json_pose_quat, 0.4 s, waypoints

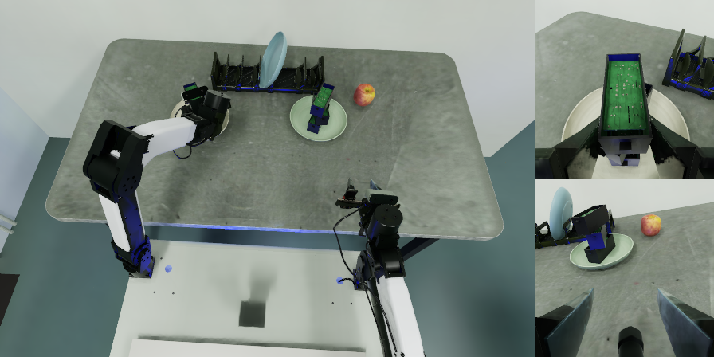R 236 -279 120, 96 9 -27, 4 -98 -19, 60. L 468 203 123, 77 38 -51, 44 -90 -1, 40. Camera -187 -29 920, 47 1 -89, 5 -100 2
{"right": {"position": [0.236, -0.279, 0.120], "rotation": [0.087, -0.796, 0.039, -0.597], "gripper": 0.060}, "left": {"position": [0.468, 0.203, 0.123], "rotation": [0.115, -0.846, -0.196, -0.481], "gripper": 0.040}}

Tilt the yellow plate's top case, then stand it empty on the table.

{"right": {"gripper": 0.059}, "left": {"position": [0.468, 0.203, 0.135], "gripper": 0.000}}
